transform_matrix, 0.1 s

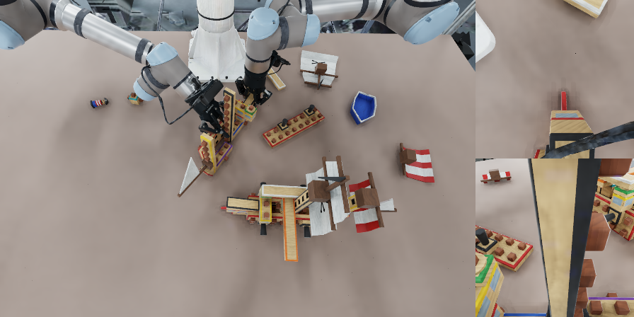R 407 27 65, 43 62 -66, 82 -58 0, 28. L 277 118 51, 2 0 -100, 59 81 1, 32. Camera 803 7 704, -42 7 -91, 6 100 5
right matrix: 0.382 0.816 0.434 0.407 0.532 -0.578 0.618 0.027 0.756 -0.005 -0.655 0.065; gripper: 0.028
left matrix: -0.810 0.586 0.022 0.277 0.586 0.810 -0.003 0.118 -0.019 0.011 -1.000 0.051; gripper: 0.032

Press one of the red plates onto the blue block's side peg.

right gripper: 0.000
left matrix: -0.810 0.586 0.021 0.277 0.586 0.810 -0.002 0.118 -0.019 0.011 -1.000 0.051; gripper: 0.000
